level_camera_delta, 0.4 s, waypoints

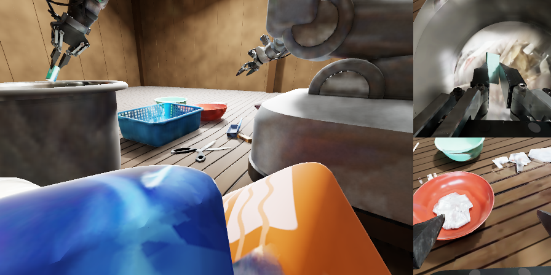R 214 38 1211, -56 58 59, 73 1 69, 101. L -440 -3 582, -57 81 -11, 48 44 76, 13. Camera 330, 0 35 94, 100 0 0

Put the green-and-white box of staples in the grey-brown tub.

R500500500 L428544435497492504497
